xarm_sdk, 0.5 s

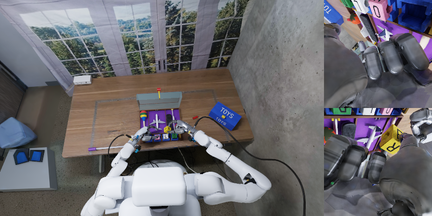R 414 -62 157, -12 77 -62, -96 7 28, 35, tips -46 -145 242, -43 -188 242, -15 -141 140, 8 -146 132, 23 -149 128. L 401 26 117, 4 -85 -53, 95 19 -24, 46, tips -66 133 234, -65 187 233, -27 144 136, -6 144 133, 13 147 129. Camera -112 -8 1353, 51 0 -86, 0 -100 0
right.set_servo_cartesian([413.9, -62.2, 157.0, 156.0, 46.8, -112.4])
right.set_gripper_position(312)
right.move_thumb(-46.0, -145.2, 241.7)
right.move_index(-43.1, -188.5, 242.0)
right.move_middle(-14.6, -140.6, 139.9)
right.move_ring(8.3, -145.9, 132.0)
right.move_little(23.1, -149.1, 128.3)
left.set_servo_cartesian([400.8, 26.1, 116.8, -155.7, 54.4, 121.5])
left.set_gripper_position(417)
left.move_thumb(-65.9, 133.3, 233.6)
left.move_index(-65.1, 186.8, 233.1)
left.move_middle(-27.3, 143.9, 136.2)
left.move_ring(-5.5, 143.5, 133.5)
left.move_little(13.2, 146.7, 129.0)

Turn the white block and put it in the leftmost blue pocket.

right.set_servo_cartesian([411.9, -112.1, 133.3, 176.3, 20.8, -90.5])
right.set_gripper_position(0)
right.move_thumb(-46.0, -145.1, 241.7)
right.move_index(-43.1, -188.6, 242.0)
left.set_servo_cartesian([404.0, -21.2, 88.0, -178.1, 27.8, 96.8])
left.set_gripper_position(445)
left.move_index(-65.0, 186.6, 233.0)
left.move_ring(-5.5, 143.6, 133.4)
left.move_little(13.2, 146.7, 128.9)
